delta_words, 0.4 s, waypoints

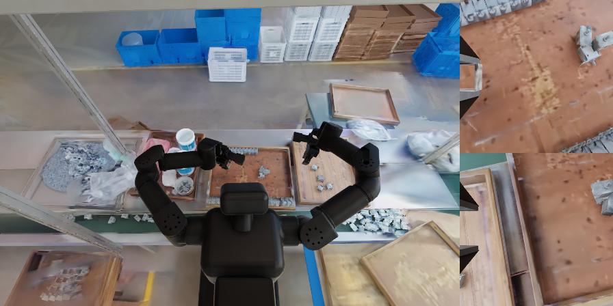R 405 1057 656, -17 98 -11, 25 15 96, 39. L -38 1049 630, 19 97 14, -40 21 -89, 30. Camera 1274, -2 83 56, 100 2 0

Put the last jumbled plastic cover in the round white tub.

R right 0 tipaway 0 close 1 L left 148 up 4 away 9 tipaway 1 ccw 4 tipleft 5 close 11
